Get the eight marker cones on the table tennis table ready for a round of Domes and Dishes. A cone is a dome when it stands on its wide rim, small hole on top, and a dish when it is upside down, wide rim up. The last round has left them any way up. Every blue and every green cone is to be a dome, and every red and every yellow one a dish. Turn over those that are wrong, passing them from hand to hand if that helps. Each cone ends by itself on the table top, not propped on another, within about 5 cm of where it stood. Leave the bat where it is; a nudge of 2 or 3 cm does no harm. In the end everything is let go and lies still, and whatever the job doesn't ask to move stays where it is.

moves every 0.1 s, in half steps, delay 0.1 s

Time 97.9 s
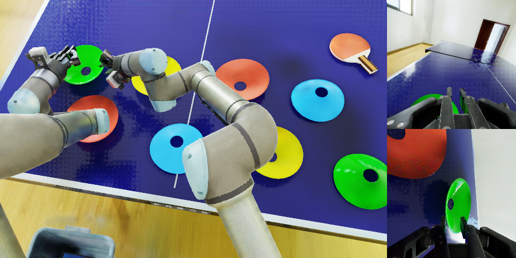C562 R408735439430559540449419530030 L388704436511533594598482495018

hold
R496508502
R491516503
R488522504
R488522504
R489520505
R489522505501502503500
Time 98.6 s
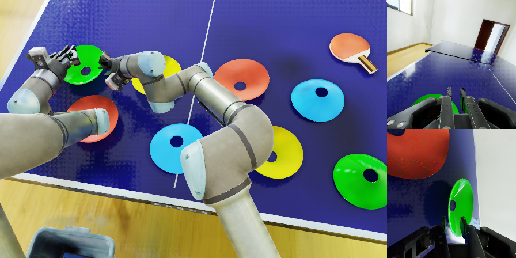C562 R406738440430559540449419530030 L388704436511533594598481495018

R489522505
R488522504
R484518509
R480520511
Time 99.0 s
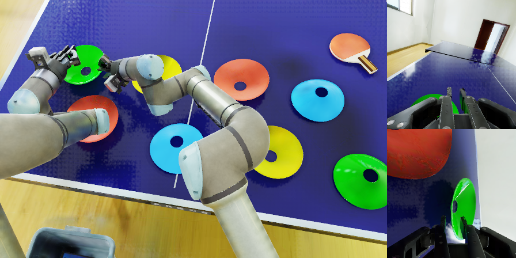C562 R403742441430558541450419530030 L388704436511533594598481495018

R479518513
R478520511
R479518513
R479518513
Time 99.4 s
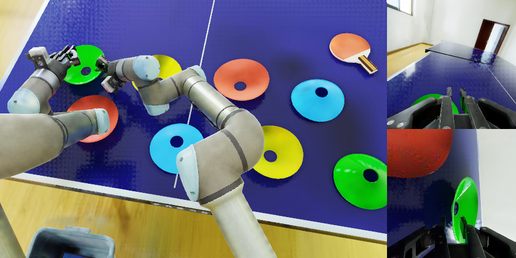C562 R400746443430558541450419530030 L388704436511533594598481495018

R484514509500500500471
R488510507500500500471
R495506504500500500472
R497502501500500500488
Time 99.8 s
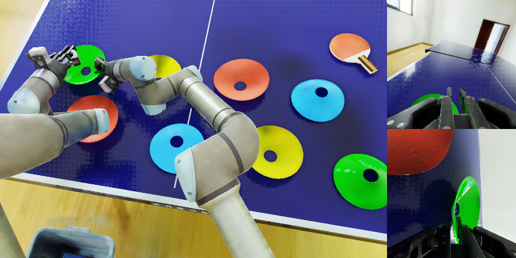C562 R397748444430558541450419530008 L388704436511533594598481495018

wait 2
R501490498
R503480499
R503468499493502503498
R503462502491504506498
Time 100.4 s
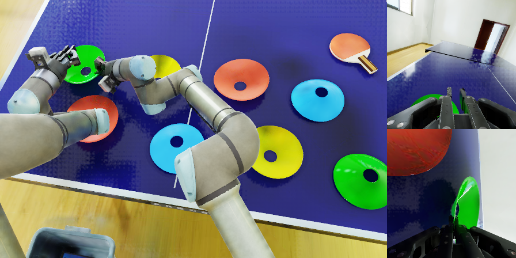C562 R397747444430559541450419531003 L388704436511533594598481495018

R506460502481508514498
R508460503478510519498
R509462501472512520498
R509462501473512518498
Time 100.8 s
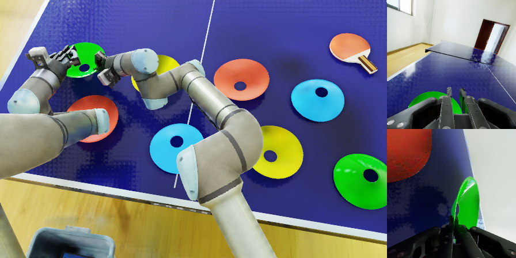C562 R398741444427558537458420542003 L388704436511533594598481495018

R509462501473512518498
R511462502472510520498
R512462501472510520498
R512462501470510519498
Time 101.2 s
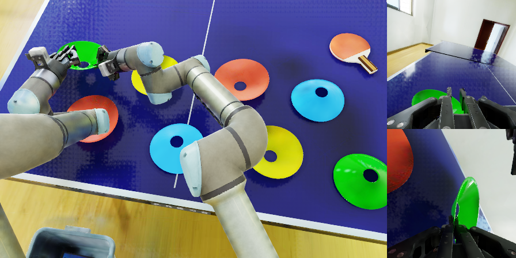C562 R399736444423555532471425559003 L388704436511533594598481495018

R512460501472512517498
R512462501470510516498
R513460502470510516498
R513462502469510517498
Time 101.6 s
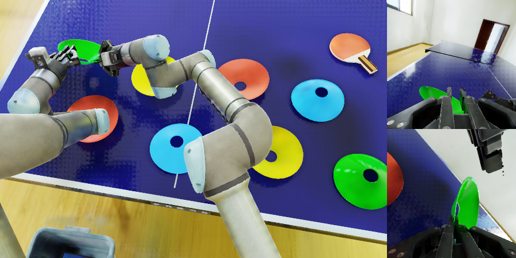C562 R401730443420553527482435574003 L388704436511533594598481495018

R513460502470510516498
R513460502470510516498
R513462502471508514498
R513462502470508516498
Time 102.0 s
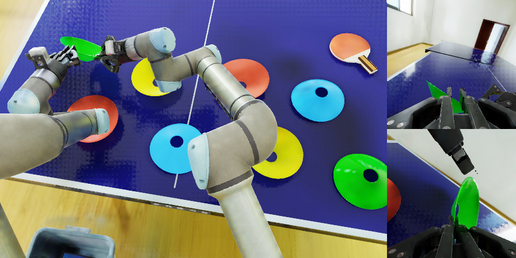C562 R403725443416550522493450586003 L388704436511533594598481495018

R513462502468508515498
R513460502468508515498
R515460503468508512498
R516462501469508513498
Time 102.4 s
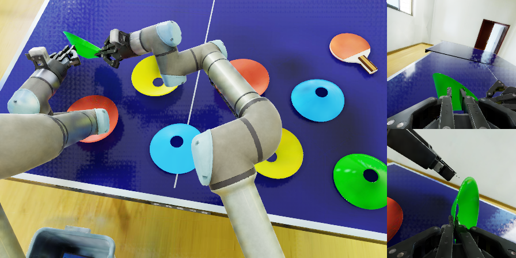C562 R405721443413547517500466594003 L388704436511533594598481495018

R516462501468508512498
R514462500468508512498
R514462500466506511498
R516462501468506512498
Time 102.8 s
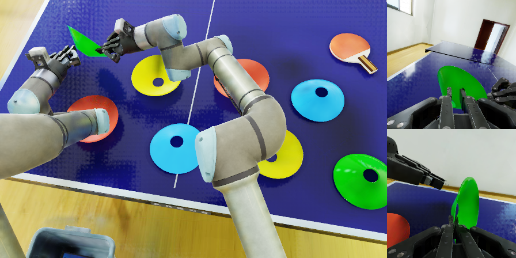C562 R407715443411543512508489599003 L388704436511533594598481495018

R516462501467506509498
R516464501467506509498
R516462501467506509498
R516462501467506509498
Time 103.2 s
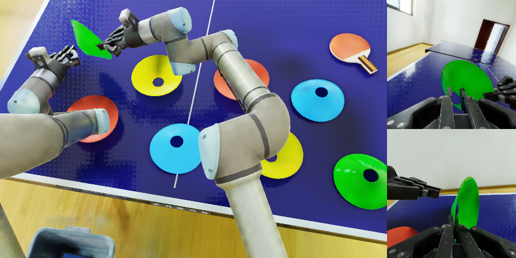C562 R410709443408540506511511599003 L388704436511533594598481495018

R516466501466504508498
R514466500466504508498
R514468500466504508498
R512482501466504508498
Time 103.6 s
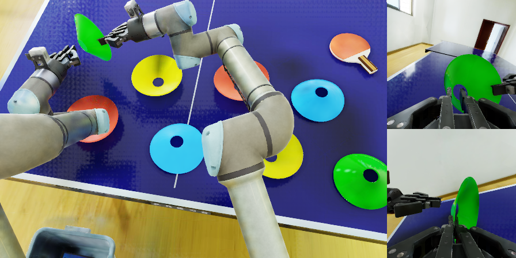C562 R412704443407536501513532594003 L388704436511533594598481495018

R509488501478502504498
R503496502492502502498
hold
R502494501
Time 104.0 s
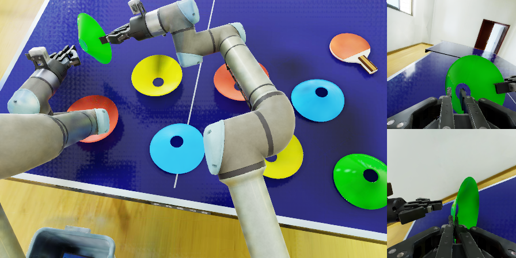C562 R413702443406533498514544589003 L388704436511533594598481495018

R501494498
R501492498
R500494500
hold
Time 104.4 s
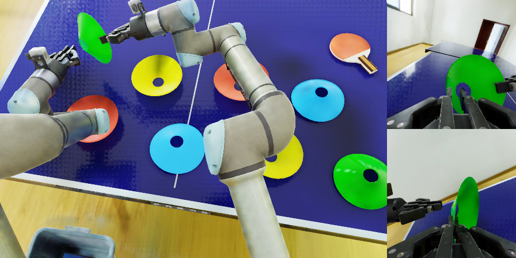C562 R413702443406534498514544589003 L388704436511533594598481495018

hold
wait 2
L500506510499500502500
L502512518498502503500
L505514525
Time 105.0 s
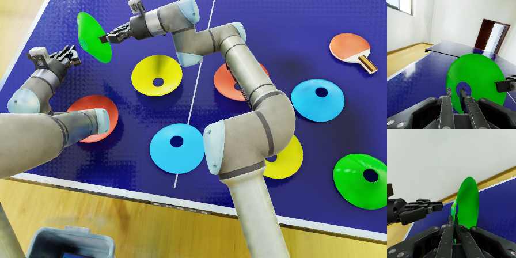C562 R413702443406533498514544589003 L388705436511533594598482495018

L506514526499502504500
L506514526501502506500
L505514528501502506500
L505514525499502504500
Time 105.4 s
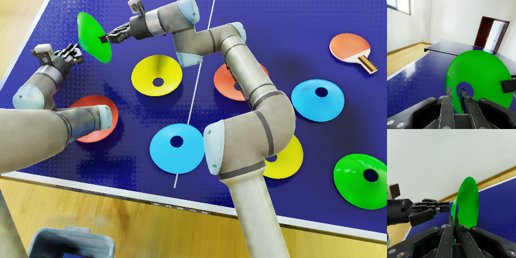C562 R413702443406533498514544589003 L389708442512534593599485493018

L506514526499502504500
L505514528
L504510529
L504508527
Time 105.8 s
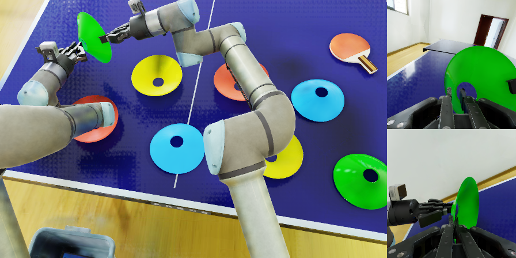C562 R413702443406533498514544589003 L390710446512535593599487492018

L503508524
L503508521
L502506518
L503504514500500500482
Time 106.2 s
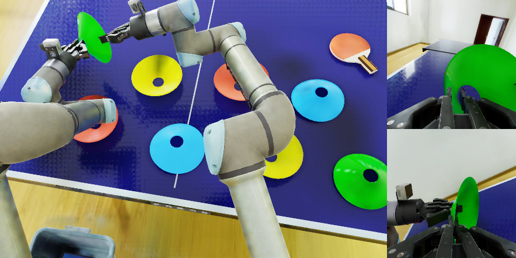C562 R413702443406533498514544589003 L391712450512535593599487492018

L500502510500500500482
L500500507500500500483
L502500504500500500491
L499500502499486504491
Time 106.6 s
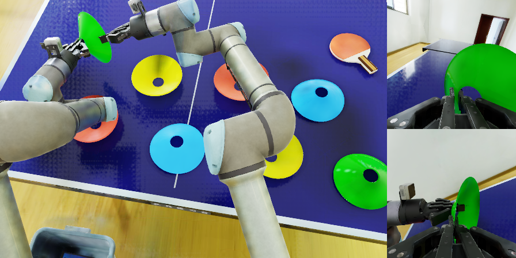C562 R413702443406533498514544589003 L391712452512535593599487492009

L497500501498470511491
R500498500500500500528 L497498501498474511492
R500496500500500500528 L498496499498486506492
R501496498500498500526 L500496500500500500493
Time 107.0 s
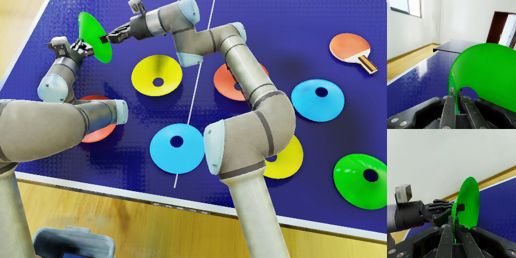C562 R414702443406534498514544589004 L391713452498536593600492505007

R503496499500500500514 L500494500502500501493
R513492499 L500496500502500501493
R523488501 L497496501
R532486503
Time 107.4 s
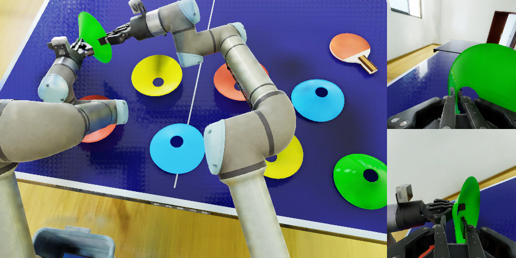C562 R414702443406533498514544589030 L391713452497536593600493506007

R532486503
R528484502
R525482502
R523480501 L496504502494504513493
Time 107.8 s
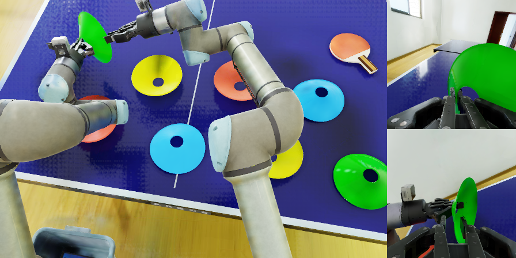C562 R419700443406533498514544589030 L391712452497536593600493506007

R525482502 L495508504489508527493
R525482502500498500500 L491510506484510538493
R525482502 L491510506485510540493
R523482501 L492514509483512539493
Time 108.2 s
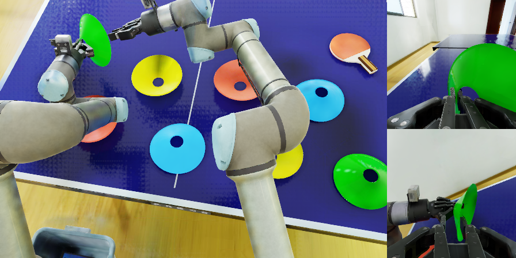C562 R423697444406534497513544589030 L390714453495542591600509501007

R523482501 L490516510484514538493
R516488501 L488518511482514536493
R509492501 L483520510482514536493
R502496501 L483524510482516536493
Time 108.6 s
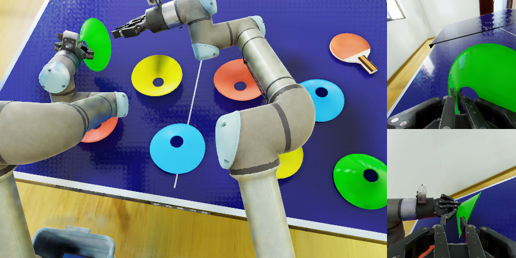C562 R427695444406533497513544589030 L388718454492550586594532491007

R502496501 L485522511482516536493
R502496501 L486528510481516535493
L486528510479516534493
L488530511479518534493
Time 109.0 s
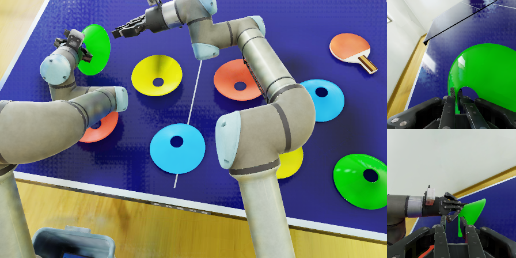C562 R427695444406533497513544589030 L385722456488557581584550477007

L488528511479520534493
L486530510480520533493
L488528511479522531493
L486530510479520531493
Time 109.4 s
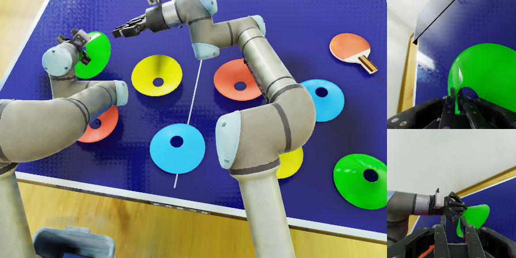C562 R427695444406533497513544589030 L382727458485564575568562461007

L486530510479522531493
L487532508479522531493
L489532509477524530493
L488530507478524529493
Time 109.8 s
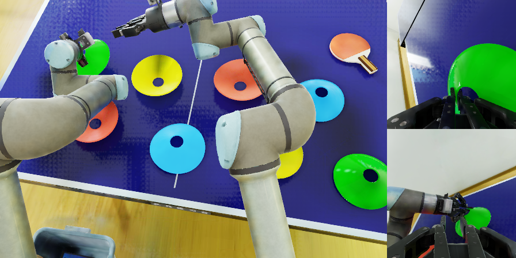C562 R427695444406533497513544589030 L380732460481571568549567444007

L491532506476524527493
L491532506480520523493
L491532506483516518493
L497532505493508507493
